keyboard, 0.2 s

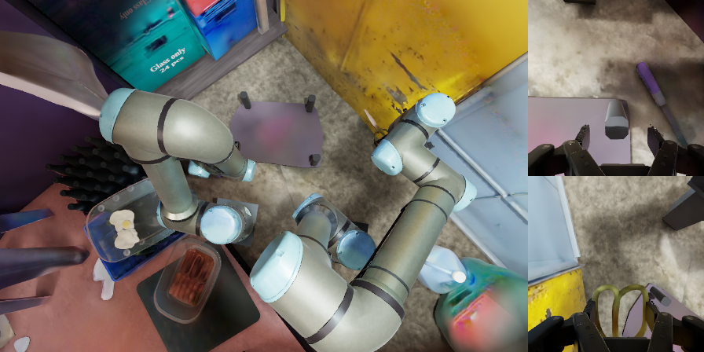R 321 929 214, 0 100 1, -88 0 -47, 60. L -264 1193 260, 1 100 0, -99 1 11, 72. Camera 1391, -8 99 11, 100 9 0

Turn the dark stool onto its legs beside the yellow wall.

R> x10 L> d1 f12
